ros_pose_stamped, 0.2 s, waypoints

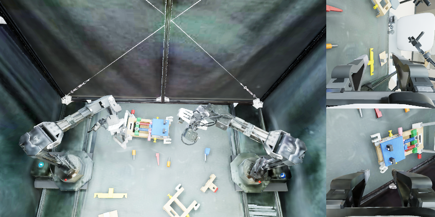R 195 -97 220, 6 39 -92, 31 87 39, 40. L 82 175 241, -75 -28 -60, -63 0 78, 48. Camera -215 28 1236, 44 -2 -90, 1 -100 3
right_pose: {position: {x: 0.1948, y: -0.0973, z: 0.2201}, orientation: {x: -0.160, y: -0.967, z: -0.200, w: 0.002}}
right_gripper: {position: 0.0404}
left_pose: {position: {x: 0.0819, y: 0.1751, z: 0.2407}, orientation: {x: 0.675, y: -0.588, z: -0.211, w: 0.393}}
left_gripper: {position: 0.0476}

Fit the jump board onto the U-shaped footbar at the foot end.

right_pose: {position: {x: 0.1752, y: -0.1375, z: 0.2101}, orientation: {x: -0.166, y: -0.970, z: -0.176, w: 0.006}}
right_gripper: {position: 0.0403}
left_pose: {position: {x: 0.0519, y: 0.1748, z: 0.2307}, orientation: {x: 0.641, y: -0.637, z: -0.194, w: 0.381}}
left_gripper: {position: 0.0479}
